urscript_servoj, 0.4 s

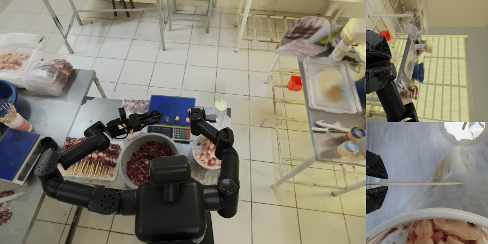R joints 115 -164 -102 -53 -165 -43 -75, 548 -181 19, -5 -6 -100, -99 11 4, 14. L joints -102 74 -111 -121 85 -9 -23, 457 45 429, 32 -94 -6, -95 -32 4, 13. Camera -180 -44 1427, 51 -2 -86, -6 -100 -1
servoj([2.0051, -2.8664, -1.7739, -0.9324, -2.8807, -0.7526, -1.3124]) # right
rq_move(217) # right
servoj([-1.7825, 1.2892, -1.9385, -2.1152, 1.4750, -0.1564, -0.4049]) # left
rq_move(220) # left

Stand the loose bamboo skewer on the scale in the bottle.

servoj([2.0107, -2.8756, -1.7760, -0.9120, -2.8823, -0.7425, -1.3039]) # right
rq_move(255) # right
rq_move(218) # left
